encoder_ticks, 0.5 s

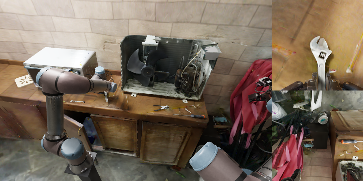R joints 45 -128 111 -95 -70 -42, 371 -535 422, 49 -1 -87, -1 100 -2, 88. L joints 80 -66 107 -138 -88 146, 617 510 43, 12 2 -99, 41 -91 3, 21. Camera -341 33 1069, 71 14 -69, 19 -98 0
2556,597,3309,967,1247,1569,88,2953,1302,3263,475,1049,3709,21

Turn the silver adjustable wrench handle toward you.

2556,597,3309,967,1247,1569,88,2952,1292,3292,422,1042,3965,0
